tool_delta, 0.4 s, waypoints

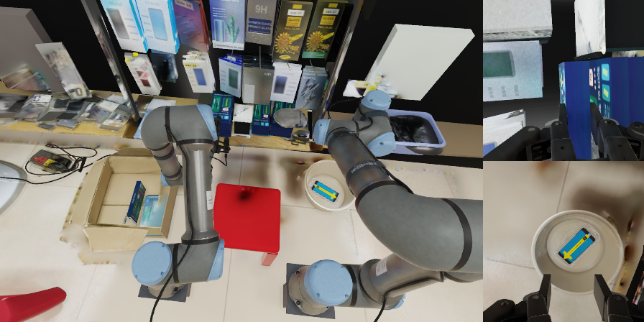R 421 877 569, 0 100 0, -15 0 99, 42. L -81 993 838, 23 14 96, -3 99 -14, 22. Camera 1320, 2 85 52, 100 -3 0

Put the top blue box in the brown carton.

R500500500500500500499 L501490494500500500478
